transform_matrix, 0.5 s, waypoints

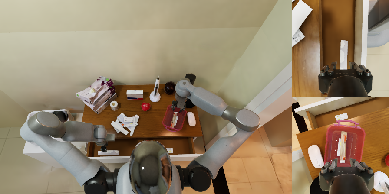R 462 -233 108, 0 0 -100, 29 96 0, 40. L 266 274 -46, 0 0 -100, -100 1 0, 43. Camera -100 25 1240, 52 -3 -85, -5 -100 1
right matrix: -0.957 0.292 0.001 0.462 0.292 0.957 -0.002 -0.233 -0.001 -0.001 -1.000 0.108; gripper: 0.040
left matrix: -0.012 -1.000 -0.001 0.266 -1.000 0.012 0.001 0.274 -0.001 0.001 -1.000 -0.046; gripper: 0.043

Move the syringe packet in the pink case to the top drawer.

right matrix: -0.944 0.329 -0.003 0.481 0.329 0.944 -0.006 -0.239 0.001 -0.007 -1.000 0.061
left matrix: -0.254 -0.967 -0.001 0.319 -0.967 0.254 -0.002 0.244 0.002 0.000 -1.000 0.085
